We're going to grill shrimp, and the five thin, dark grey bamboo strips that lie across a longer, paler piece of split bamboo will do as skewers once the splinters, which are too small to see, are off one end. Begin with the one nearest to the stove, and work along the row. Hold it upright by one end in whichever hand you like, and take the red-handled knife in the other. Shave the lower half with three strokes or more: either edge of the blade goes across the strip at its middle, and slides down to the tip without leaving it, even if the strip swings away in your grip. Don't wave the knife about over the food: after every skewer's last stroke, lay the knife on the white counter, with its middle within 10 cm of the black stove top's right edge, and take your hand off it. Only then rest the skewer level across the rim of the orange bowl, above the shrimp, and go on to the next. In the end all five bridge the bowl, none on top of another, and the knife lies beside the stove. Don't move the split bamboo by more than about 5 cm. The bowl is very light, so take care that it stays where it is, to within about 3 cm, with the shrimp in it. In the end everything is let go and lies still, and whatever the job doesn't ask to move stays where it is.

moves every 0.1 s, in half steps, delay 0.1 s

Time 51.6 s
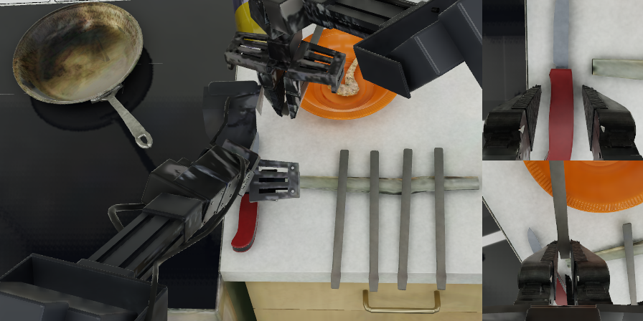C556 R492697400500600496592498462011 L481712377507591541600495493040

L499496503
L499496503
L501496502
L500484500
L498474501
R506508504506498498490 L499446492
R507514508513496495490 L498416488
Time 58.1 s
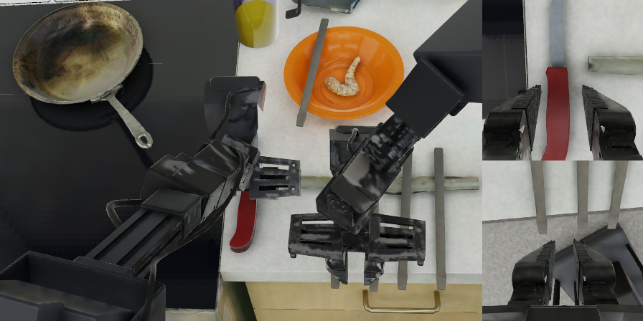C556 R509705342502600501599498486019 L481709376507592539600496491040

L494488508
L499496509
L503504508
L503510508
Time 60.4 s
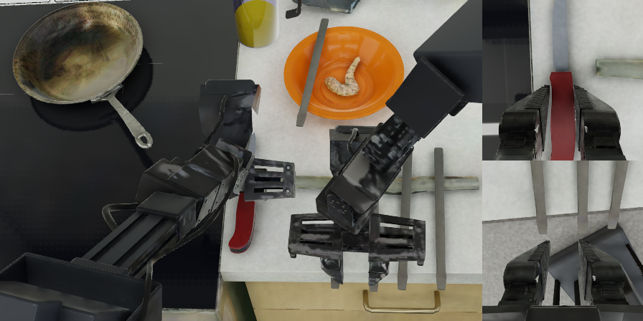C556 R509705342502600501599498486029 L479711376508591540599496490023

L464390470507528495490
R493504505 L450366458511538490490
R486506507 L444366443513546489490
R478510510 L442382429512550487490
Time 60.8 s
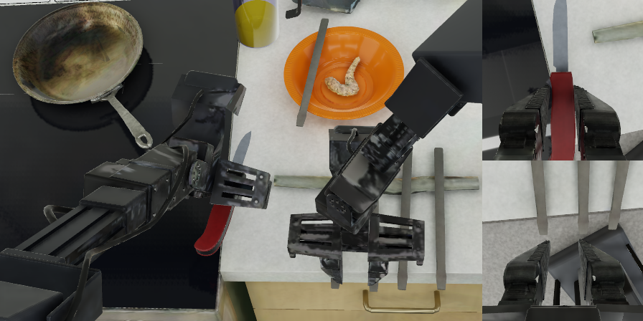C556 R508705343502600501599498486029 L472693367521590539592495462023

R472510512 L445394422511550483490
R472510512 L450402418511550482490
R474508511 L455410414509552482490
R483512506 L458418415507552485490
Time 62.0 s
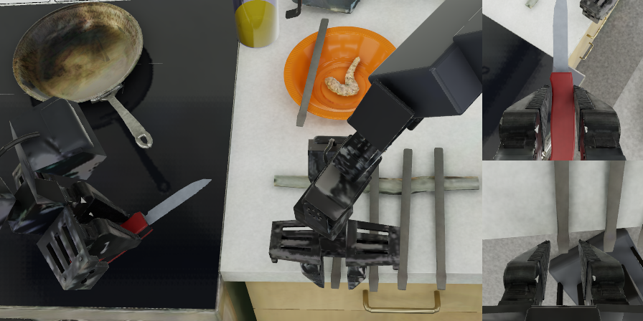C556 R503713344503600500599497486029 L453665341554581524547495412023

R501502516 L505498496
R500500513 L503500497
R501498510
R502498506
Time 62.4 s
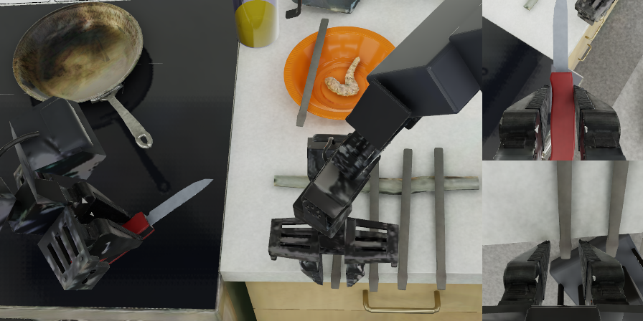C556 R503714346502600500599498486029 L454665341555580524547494412023

R501498508
R501498508
R500498506
R502500506
R501500504
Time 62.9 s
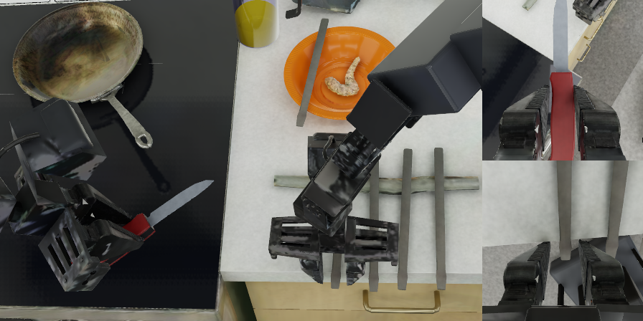C556 R503714346502600500599498486029 L454665340555580523547493412023

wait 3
R501500502500502500470
R501500502503502501470
R503500501500500500483
R503500501500498500489
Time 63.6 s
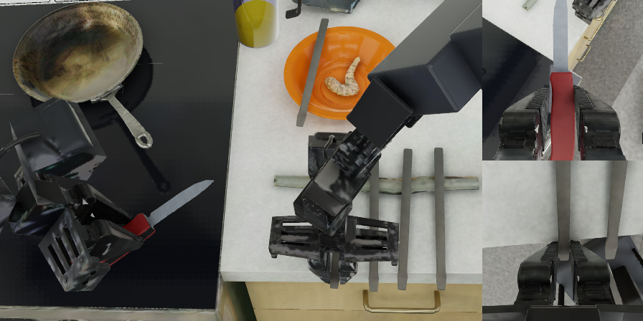C556 R503714346502600501599498486012 L454665340555580523547493412023

R502500499500500500489
R503500501501502502489
R499482503497502503490
R494466502494504506490
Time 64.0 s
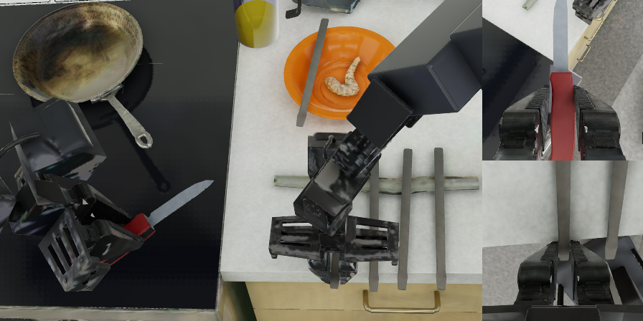C556 R503714346502600500599498486012 L454665340555580523547493412023

R480424509484512514490
R464390512472518522490
R450374520462524530490
R443372524457528536490
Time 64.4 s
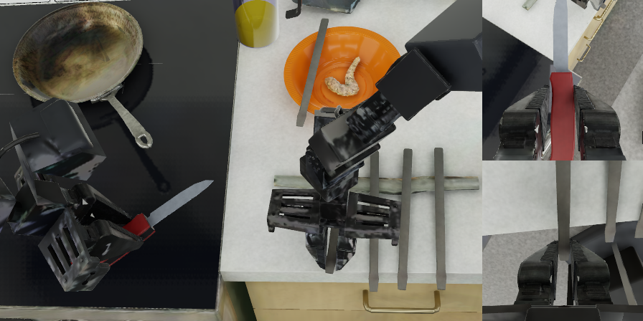C556 R501702348494599488598503480012 L454665340555580523547493412023

R442376527454528539490
R441380531453526542490
R445384536453526542490
R448386539455526541490
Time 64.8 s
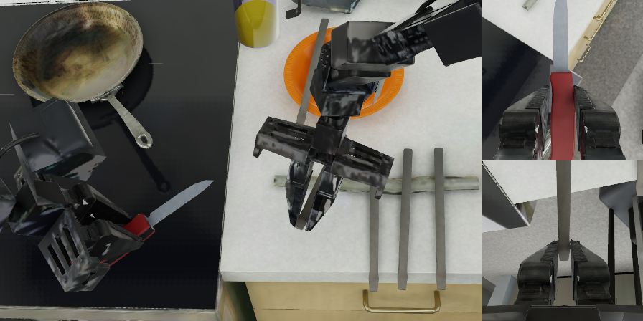C556 R494683354469588464590515460012 L454665340555580523547493412023

R453396542454524539490
R458408538452522540490
R464414542451524540490 L509500507
R466416543451524540490 L519500512
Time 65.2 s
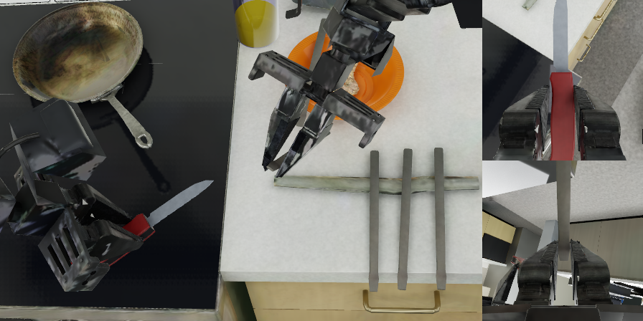C556 R488667363445566449578520441012 L454665340555580523547493412023

R471420544452524540490 L543498532
R471424544452522540490 L565500547
R475430543453524542490 L583504556
R476432540453524542490 L589502560
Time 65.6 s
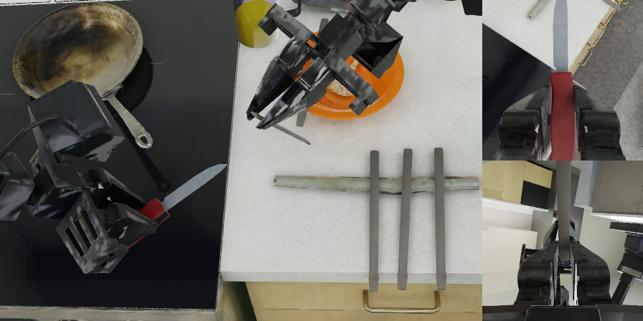C556 R484654373423532445561514422012 L461664346555580524548493413023

R476440529455524541490 L585502562
R474444517457522540490 L580502561
R473458501468516530490 L562502550
R476470487476510521490 L545502537
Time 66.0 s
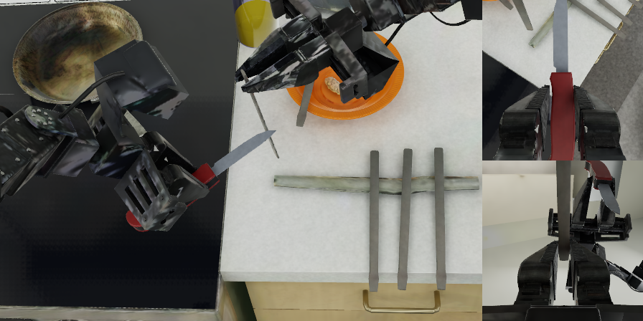C556 R483647378412506453548505412012 L472664355555580524548493413023

R481482483486504513490 L529502522
R483488483493498509490 L517502513
R487490486496498506490 L513500508
R489490487498496505490 L513502506
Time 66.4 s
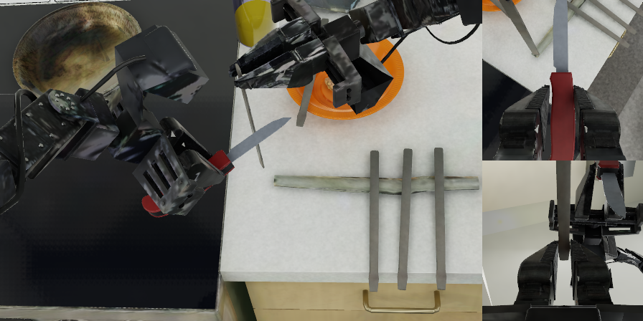C556 R481646378410497456543502410012 L475664358555580524548493412023

R489490487 L514500504
R489490487 L513500506
R490492491 L511500502
R494496494 L507502502
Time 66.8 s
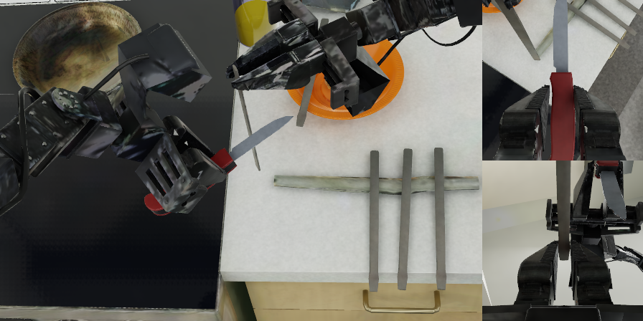C556 R481645377411496455545501410012 L476665358555580524547493412023

R497498497 L504502501
R500498500
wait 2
L490494520
L478488541
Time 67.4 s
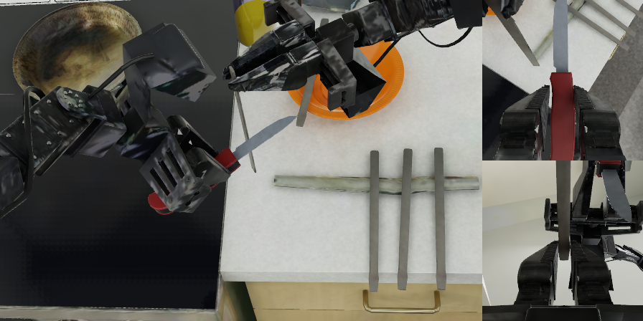C556 R480645376411495455545501411012 L477665359555580523547494412023

L471490546
L466494543
L472508529
L480518515
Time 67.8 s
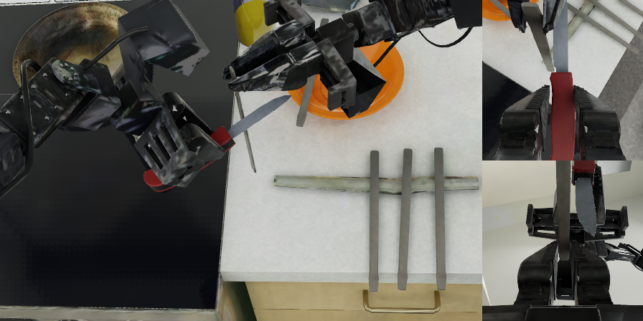C556 R480645376411495455545502411012 L475664366555580522546493411023

L484542510
L482560510
L482574510
L481576511
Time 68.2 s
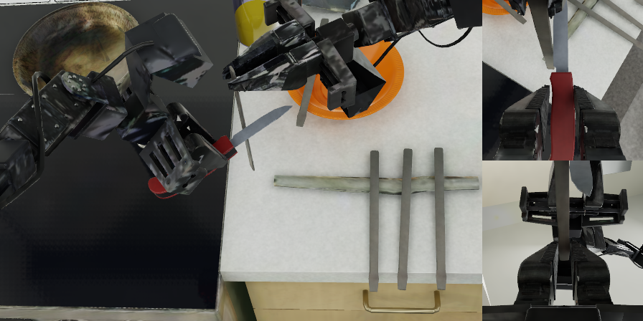C556 R480645376411495455545502411012 L475671366555580522546493411023

L481578511
L482576510
L482572510
L482570510
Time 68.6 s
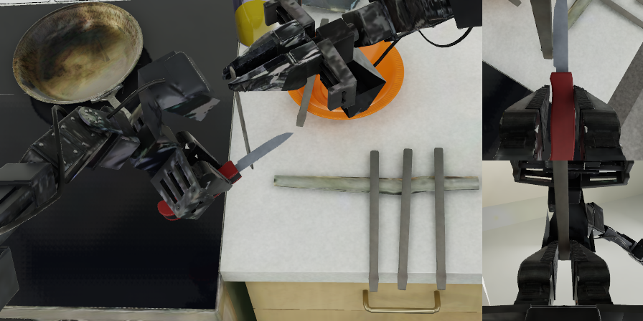C556 R480645376411495455545502411012 L475686367555580522546493411023

L484566510
L484560510
L498536482
L510514454
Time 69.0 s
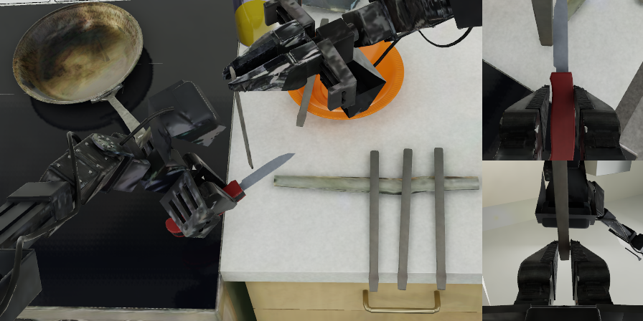C556 R480645376411495455545502411012 L474697367555580522546493412023

L508456457
L508392480
L504342501
L497328503
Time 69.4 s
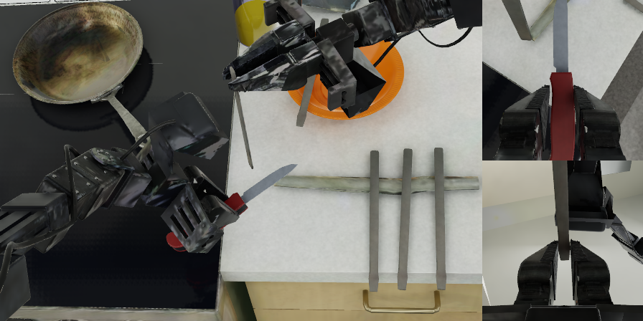C556 R480645376411495455545502411012 L475688362555580523548492413023

L492344507
L489362512
L484412527
L477446538
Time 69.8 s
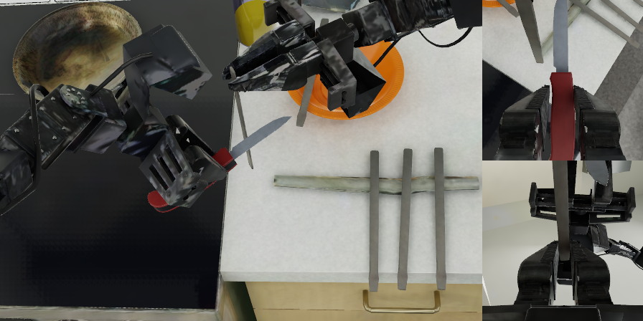C556 R480645376411495455545502411012 L475667364555581522547491412023

L479480531
L481508517
L481540511
L479558514
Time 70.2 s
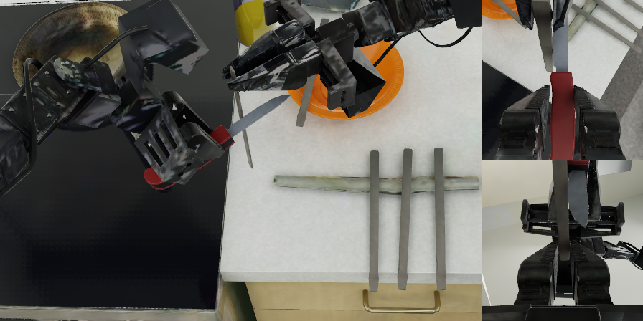C556 R480645376411495455545502411012 L475666366555580522546493411023

L477572514
L477576514
L477574514
L479574514
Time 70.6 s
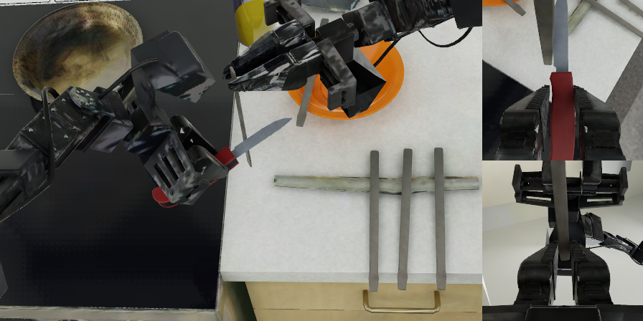C556 R480645376411495455545502411012 L474679367555580522545493411023

L481572513
L481568513
L481564513
L482562510
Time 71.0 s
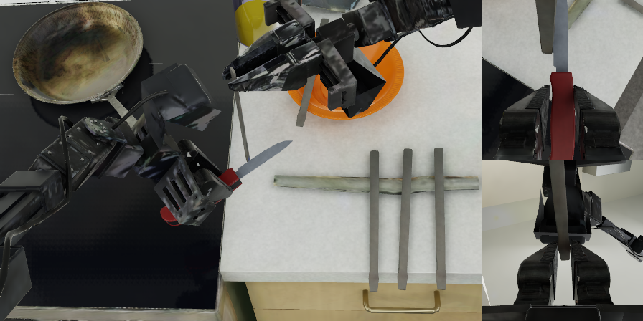C556 R480645376411495455545502411012 L474692368555580522546493411023

L498538477
L516514444
L515454450
L515390476
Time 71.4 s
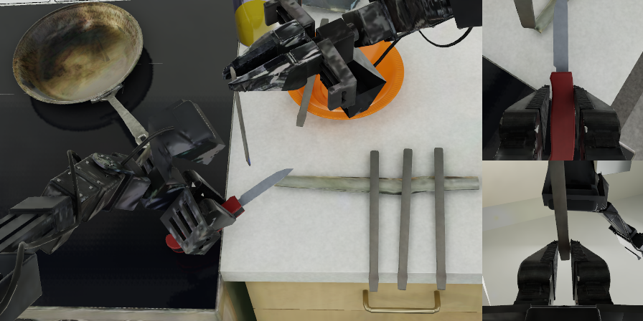C556 R480645376411495455545502411012 L474700363555581522547492412023

L506342498
L497326503
L490342508
L488362513
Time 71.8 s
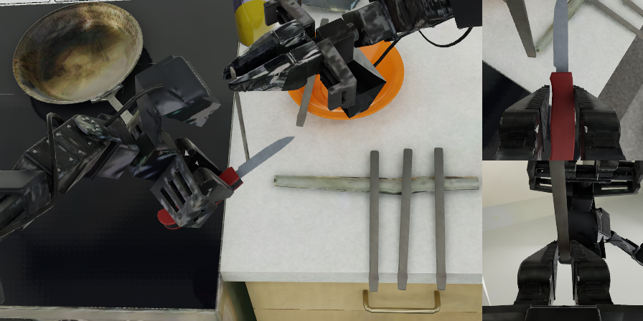C556 R480645376411495455545502411012 L475678362555580523548492413023

L481410530
L476446542505500502490
L476480534
L479508518
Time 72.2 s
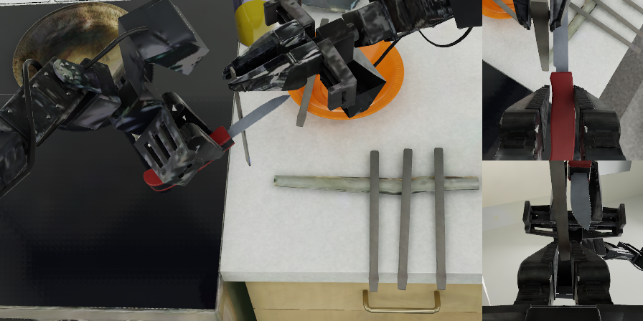C556 R480645376411495455545502411012 L475664366555580522546493412023

L479540512
L479560512
L477572514
L477576514
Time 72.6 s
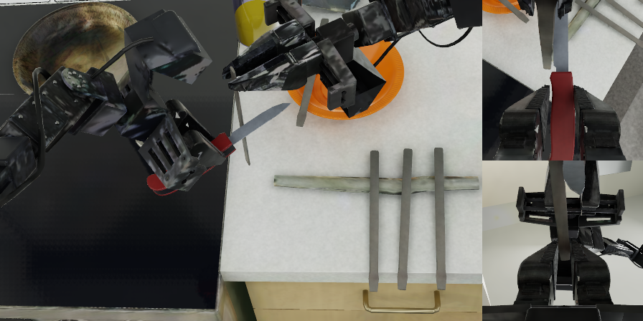C556 R480645376411495455545502411012 L474671367555581522546493411023

L480576515
L479576514
L481572513
L479568514
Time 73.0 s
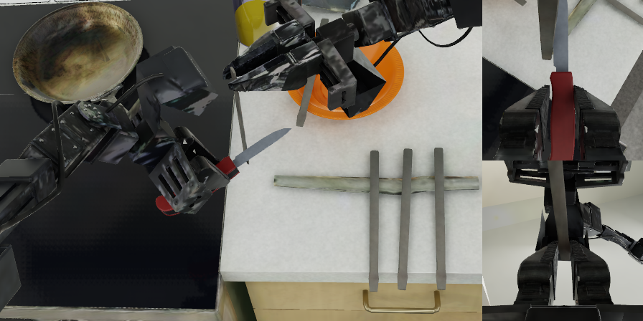C556 R480645376411495455545502411012 L474686368555581522546493412023

L483564512
L481560513
L502538474
L519514438
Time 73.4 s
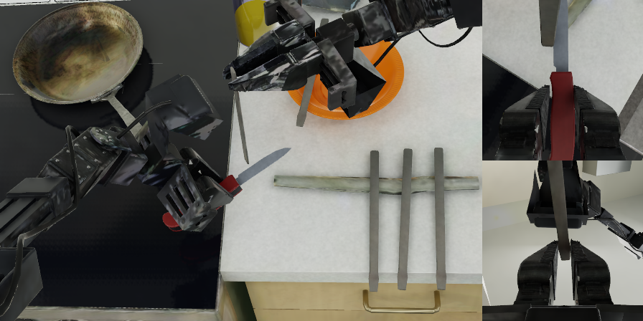C556 R480645376411495455545502411012 L473697369555581522547493412023

L517454445
L516390473
L506342498
L494328502
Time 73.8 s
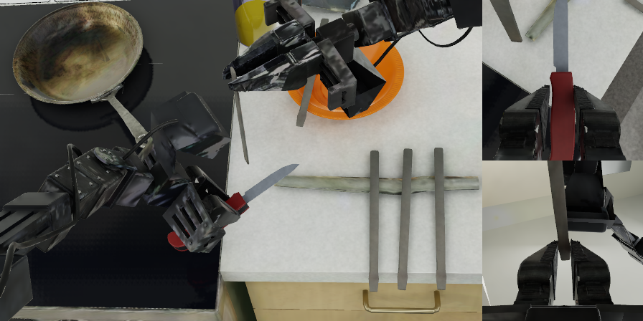C556 R480645376411495455545502411012 L476691362554581523548492413023

L492342503
L493362498
L496410499
L499448503506502500490
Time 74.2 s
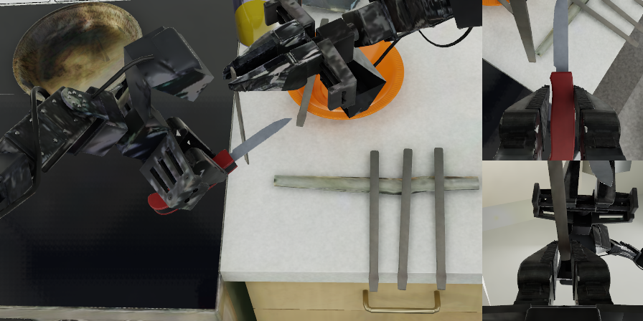C556 R480645376411495455545502411012 L475667362554581522548492413023

L499472504
L499476504
L499478503
L499478504
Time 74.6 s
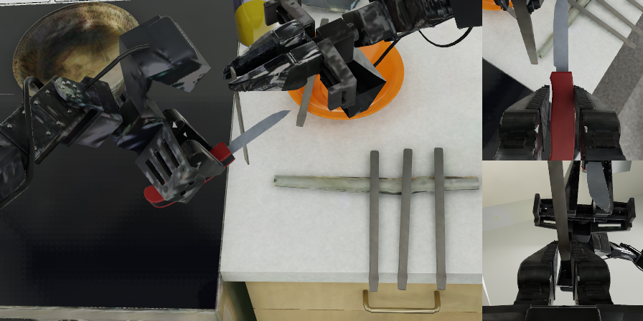C556 R480645376411495455545502411012 L475666362554581523548492413023

L501484502
L500490500
L500496500
hold
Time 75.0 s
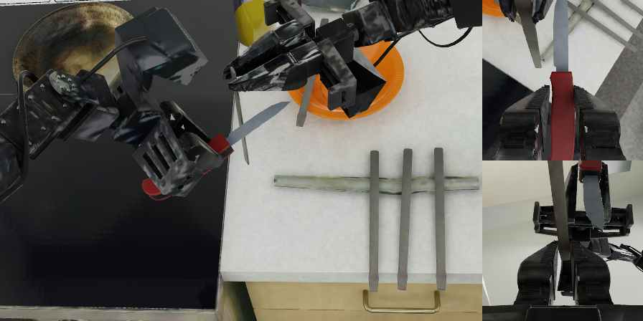C556 R480645376411495455545502411012 L475663362555580524548494412023

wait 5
L493510511
L488518525
L483518536
L478520535
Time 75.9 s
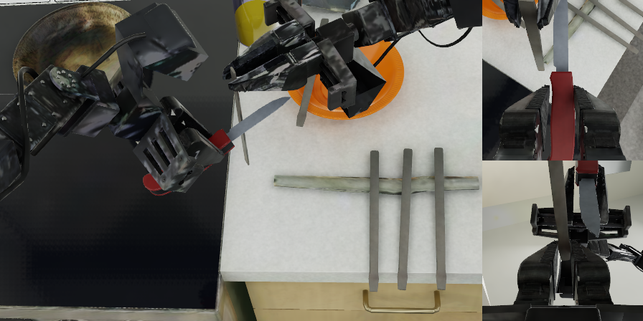C556 R480645376411495455545502411012 L475663364555580524547494412023

L479526524
L481534517
L484558514
L483576517
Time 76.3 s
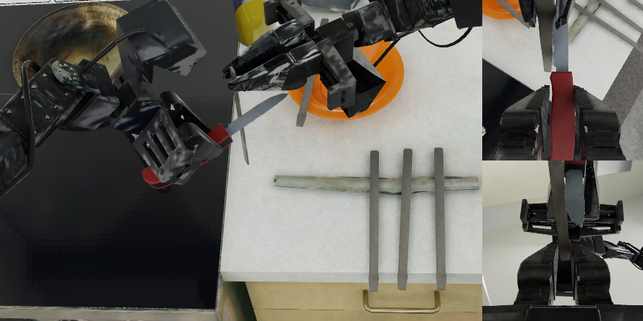C556 R480645376411495455545502411012 L474666367555580523546494411023

L481588517
L481590517
L481590517
L480590515
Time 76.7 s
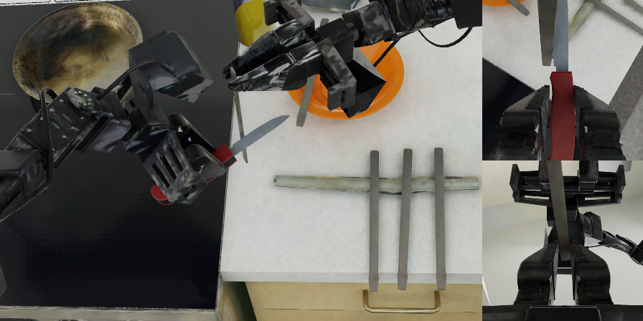C556 R480645376411495455545502411012 L474679368555580523546494411023

L482588515
L482584515
L482580515
L481576513
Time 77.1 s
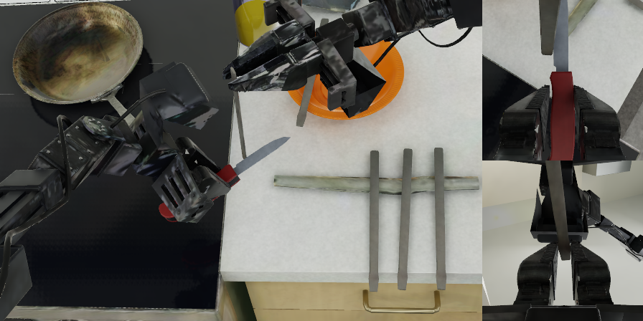C556 R480645376411495455545502411012 L473692370555580523546494411023

L492552490
L503530467
L510472461
L512412473
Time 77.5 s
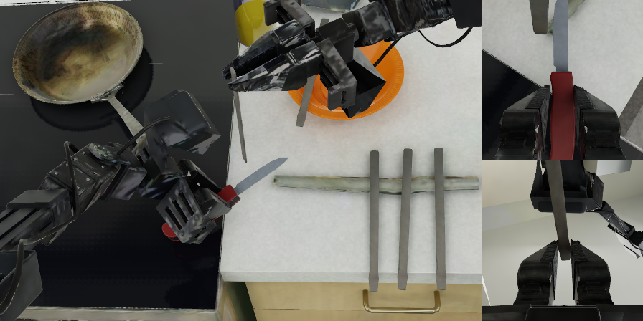C556 R480645376411495455545502411012 L472700367555580523547493412023

L512358487
L509342490
L503356497
L499378503
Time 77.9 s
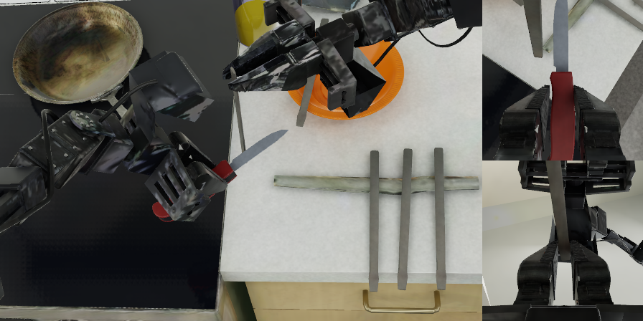C556 R480645376411495455545502411012 L473678365555580525548494413023

L492430513
L487464530
L490494527
L488518519
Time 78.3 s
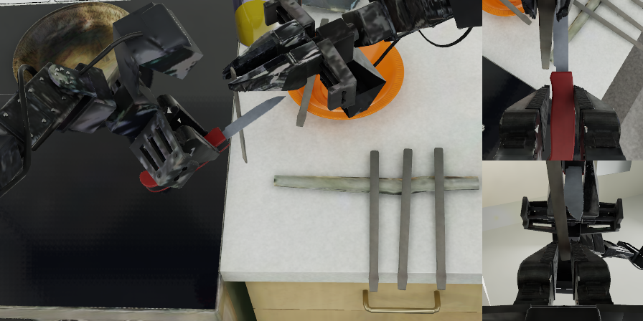C556 R480645376411495455545502411012 L473665367555580524546494412023

L486548515
L484572516
L485586518
L481590517
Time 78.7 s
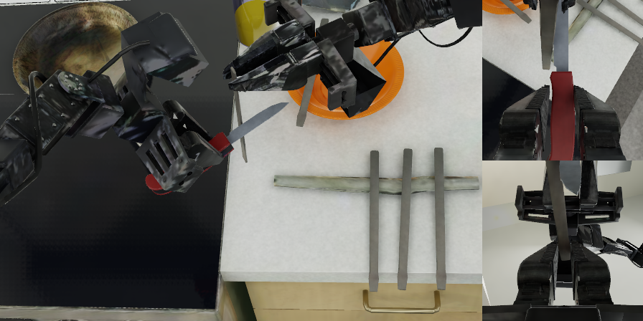C556 R480645376411495455545502411012 L474672368555580523546494411023

L481590517
L481592517
L481588517
L480586515
